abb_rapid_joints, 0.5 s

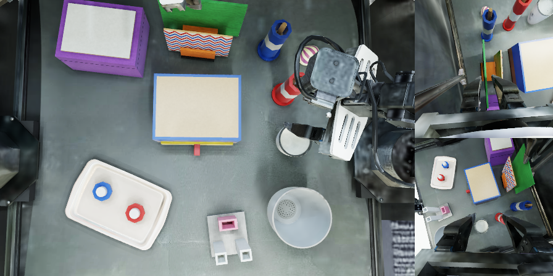R joints -14 -29 33 -3 54 5, 89 -160 244, 16 50 -85, 95 -30 1, 62. L joints 41 32 -28 -19 70 50, 322 1 156, -7 -40 -91, -99 12 2, 25. Camera -5 -1 700, 8 -3 -100, 0 -100 3
T_ROB_R: MoveAbsJ [-14.0,-29.2,32.7,-2.7,53.6,4.9], vmax, fine, tool0;
T_ROB_R: g_MoveTo 62.2;
T_ROB_L: MoveAbsJ [41.3,31.8,-27.6,-18.9,70.2,49.8], vmax, fine, tool0;
T_ROB_L: g_MoveTo 25.3;

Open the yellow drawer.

T_ROB_L: MoveAbsJ [39.2,13.4,-19.6,-14.9,72.9,51.9], vmax, fine, tool0;
T_ROB_L: g_MoveTo 26.2;
